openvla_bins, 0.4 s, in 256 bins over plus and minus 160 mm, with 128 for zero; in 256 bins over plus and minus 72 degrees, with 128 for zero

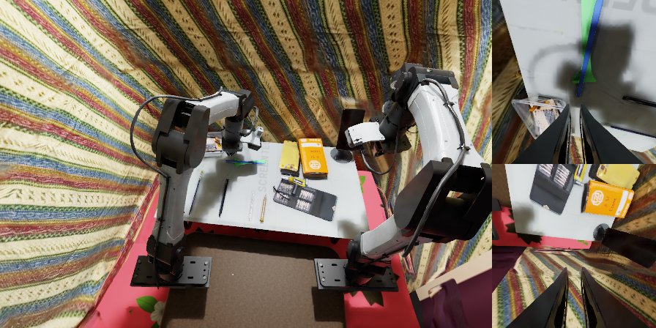R 355 -38 710, 5 47 88, -12 -87 47, 21. L -56 -46 933, -12 51 85, 6 86 -51, 16. Camera 746, 0 -64 -77

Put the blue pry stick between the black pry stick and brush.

128 128 128 128 128 128 54 128 128 128 127 128 127 38
